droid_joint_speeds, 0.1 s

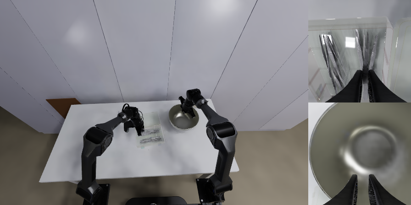R joints 11 114 -97 -1 66 75, 441 -222 144, 18 4 -98, -89 -43 -18, 13. L joints -28 121 -87 -14 57 -116, 357 70 66, -6 -24 -97, 99 9 -8, 6. Camera -85 -7 913, 62 -1 -78, -4 -100 -1

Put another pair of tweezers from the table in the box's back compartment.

[0.00, 0.00, 0.00, 0.00, 0.00, 0.00, 0.88, -0.01, -0.01, 0.00, 0.01, -0.01, 0.03, 1.00]
